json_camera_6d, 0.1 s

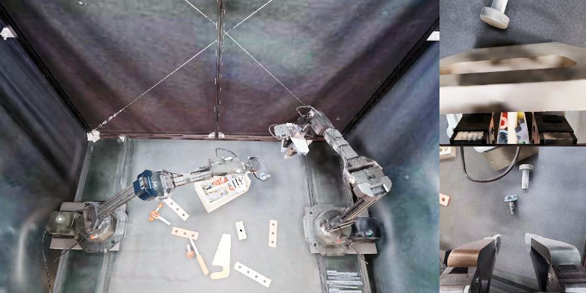R 273 29 1211, -38 65 66, -20 -75 63, 30. L 46 157 1270, -5 39 92, 41 85 -33, 13. Camera 1244, 3 -44 -90
{"right": {"position": [0.273, 0.029, 1.211], "rotation": [-0.902, -0.107, -0.419, -0.201, -0.754, 0.626], "gripper": 0.030}, "left": {"position": [0.046, 0.157, 1.270], "rotation": [0.909, -0.363, 0.208, 0.414, 0.846, -0.335], "gripper": 0.013}}

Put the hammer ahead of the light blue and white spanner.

{"right": {"position": [0.273, 0.029, 1.211], "rotation": [-0.902, -0.107, -0.419, -0.201, -0.754, 0.625], "gripper": 0.030}, "left": {"position": [0.044, 0.159, 1.272], "rotation": [0.908, -0.357, 0.217, 0.413, 0.848, -0.333], "gripper": 0.000}}
